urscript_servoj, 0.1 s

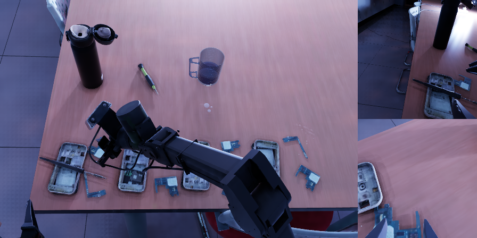R joints 39 130 93 -2 -11 -10, 443 108 53, 44 63 -64, 81 -58 -1, 31. L joints 1 1 1 -6 3 -4, 239 295 136, 99 -3 -13, -2 -100 8, 88. Camera 1 4 868, 51 -10 -86, -10 -99 6
servoj([0.6883, 2.2613, 1.6175, -0.0413, -0.1854, -0.1681]) # right
rq_move(165) # right
servoj([0.0170, 0.0147, 0.0143, -0.0999, 0.0468, -0.0679]) # left
rq_move(0) # left

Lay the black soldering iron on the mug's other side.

servoj([0.7242, 2.2357, 1.5932, -0.0360, -0.2163, -0.1979]) # right
rq_move(164) # right
